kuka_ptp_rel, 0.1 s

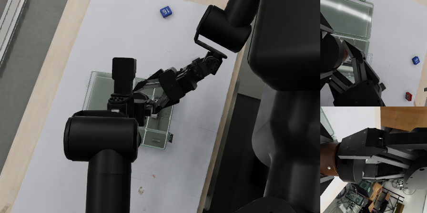R joints -18 -44 84 -104 -14 -2 -33, 294 2 139, 71 63 -32, 70 -63 32, 50. L joints -49 41 -73 -123 54 72 -7, 297 22 186, 0 -42 -91, -97 -21 10, 59. Camera 176 216 1103, 7 -22 -97, -96 -29 0

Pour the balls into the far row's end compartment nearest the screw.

R: PTP_REL {A1 -0.04, A2 -0.03, A3 -0.02, A4 0.09, A5 -0.07, A6 -0.14, A7 0.16}
R: GRIP(29.6)
L: GRIP(39.7)
